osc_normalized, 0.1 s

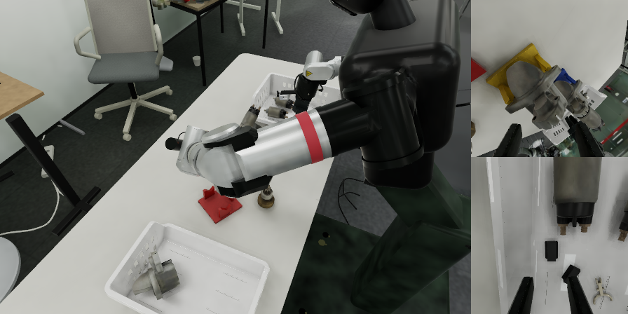R 257 -372 74, 8 1 -100, 12 -99 0, 35. L 413 73 159, 6 -68 -73, 59 -57 58, 56. Camera 41 691 913, 31 -61 -73, -89 -45 0

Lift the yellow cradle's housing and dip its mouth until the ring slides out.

[-0.001, 0.004, 0.008, 0.005, 0.000, -0.008, 0.19, 0.000, 0.004, -0.003, 0.006, -0.056, -0.058, -0.25]
